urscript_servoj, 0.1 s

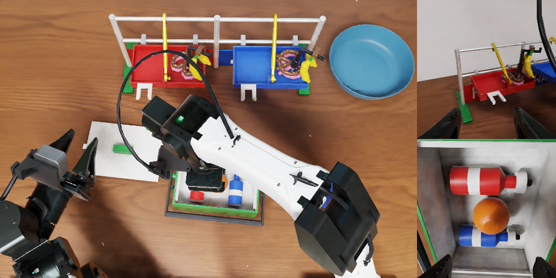R joints 54 118 100 -79 5 -33, 238 29 108, -3 -15 -99, 100 -9 -1, 59. L joints 33 32 11 17 55 1, 257 257 239, 93 -36 -3, -36 -93 0, 41. Camera 28 32 901, 33 1 -94, 1 -100 -1
servoj([0.9365, 2.0678, 1.7540, -1.3845, 0.0810, -0.5751]) # right
rq_move(87) # right
servoj([0.5803, 0.5584, 0.2005, 0.3002, 0.9589, 0.0117]) # left
rq_move(139) # left

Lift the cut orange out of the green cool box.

servoj([0.9523, 2.0935, 1.7458, -1.3700, 0.0961, -0.5517]) # right
rq_move(91) # right
rq_move(137) # left
